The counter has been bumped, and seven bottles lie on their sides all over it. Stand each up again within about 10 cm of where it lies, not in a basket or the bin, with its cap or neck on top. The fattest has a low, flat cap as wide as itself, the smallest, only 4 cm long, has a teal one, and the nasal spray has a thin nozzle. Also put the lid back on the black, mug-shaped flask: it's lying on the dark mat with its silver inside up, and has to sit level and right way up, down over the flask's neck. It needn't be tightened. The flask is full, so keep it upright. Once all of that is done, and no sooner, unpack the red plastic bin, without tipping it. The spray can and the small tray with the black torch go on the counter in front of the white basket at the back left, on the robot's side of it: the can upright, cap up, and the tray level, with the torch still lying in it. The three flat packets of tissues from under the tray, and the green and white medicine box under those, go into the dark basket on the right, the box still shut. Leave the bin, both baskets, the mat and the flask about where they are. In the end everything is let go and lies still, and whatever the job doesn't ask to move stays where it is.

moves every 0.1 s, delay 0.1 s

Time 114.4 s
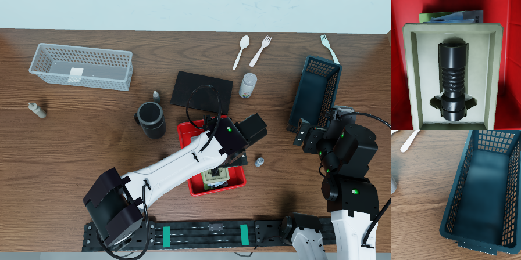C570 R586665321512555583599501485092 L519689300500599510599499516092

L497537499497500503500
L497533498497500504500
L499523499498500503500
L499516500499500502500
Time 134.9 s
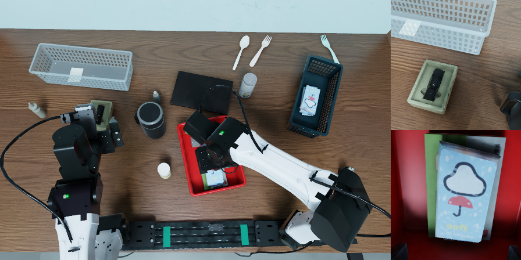C570 R518695299498600503597501523062 L438663319484554583598502518092

R504513502496502497500
R503512501496501497500
R502508500497501498500
R501504500
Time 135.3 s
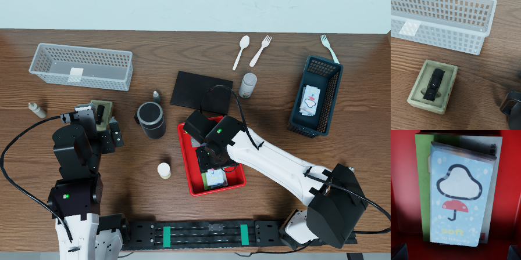C570 R519697300501600500598499521062 L438663319484554583598502518092

R500501500
hold
hold
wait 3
R500507499500500500531
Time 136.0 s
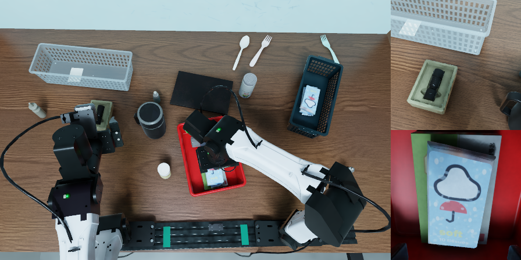C570 R519698300501600499598499521062 L438663319484554583598502518092

R500514499500499499531
R501523497499499499514
R501528497
R501533496
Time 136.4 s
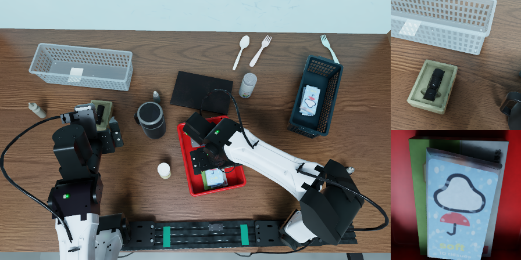C570 R519703300501600500598499521092 L438663319484554583598502518092

R501537495
R501533495
R502526495
R500515497
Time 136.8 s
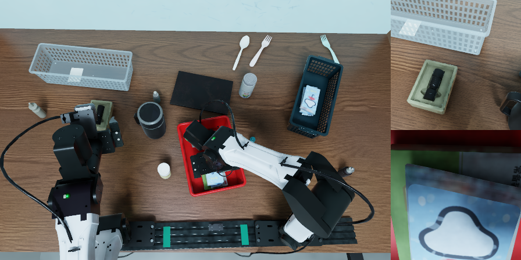C570 R519715300501600500598499521092 L438663319484554583598502518092

R499508498
R498504499
R499502499
R499501498
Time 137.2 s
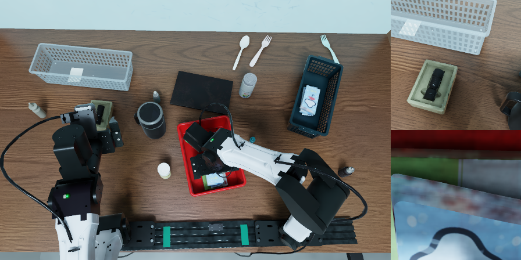C570 R519718300501600499598499521092 L438663319484554583598502518092

R499500498
R499500498
R499500499
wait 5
R499500499501499500475
R499500499501499500475
R499500499500499500488
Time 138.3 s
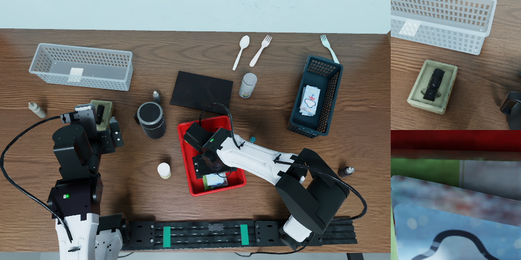C570 R519718300501600499598499521075 L438663319484554583598502518092

hold
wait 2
R496477502502500502506
R493454505503500504500
R492435508505500505500
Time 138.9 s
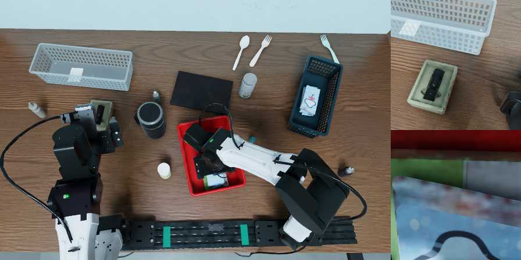C570 R520717299503600497598497522071 L438663319484554583598502518092

R489422514507500508500
R498432521507501508500
R509446527506502507500
R530461539505506505500
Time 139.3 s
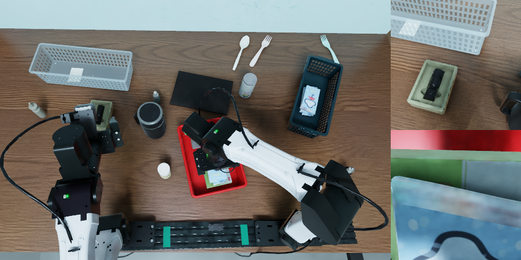C570 R520699300502600498597499522072 L438663319484554583598502518092

R547468549505509504500
R562475557505511503500
R570481559504511501500
R574481560504510501500
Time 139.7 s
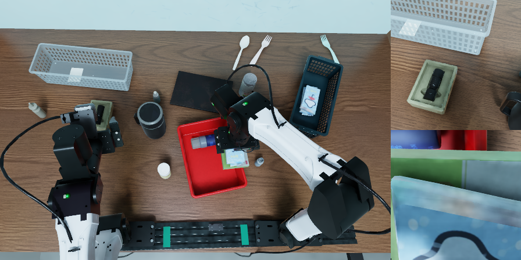C570 R536694314501600498600499509072 L438663319484554583598502518092

R574484560503509500500
R575488558503508500500
R576489557502507499500
R578489554502507499500
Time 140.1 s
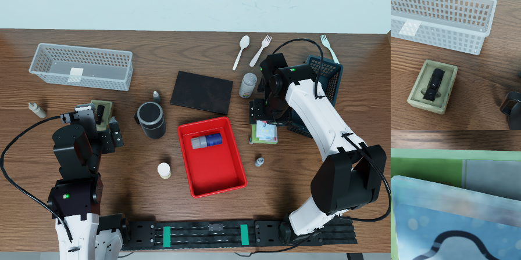C570 R560691332499600498600500493072 L438663319484554583598502518092

R579491553503508499500
R581494550503509499500
R581497548503511498500
R578502544503512498500
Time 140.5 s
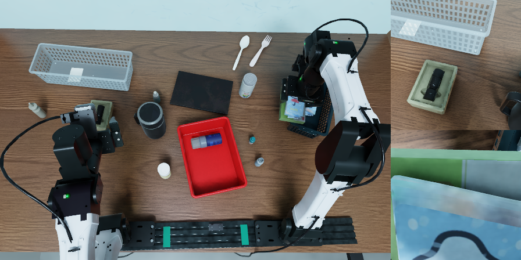C570 R584690350499600498598501481072 L438663319484554583598502518092

R574507540503514498500
R561512529503513498500
R551517522503512498500
R531518509502508498500
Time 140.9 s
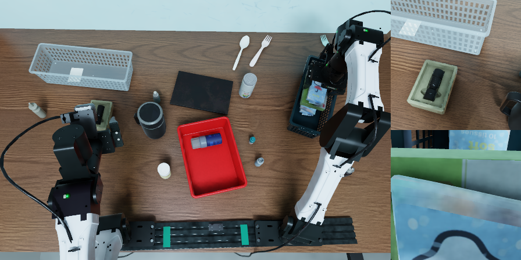C570 R605695362499600500595501468072 L438663319484554583598502518092

R518519503503506498500
R511520498502504498500
R508514494501503499500
R505504499502503498500
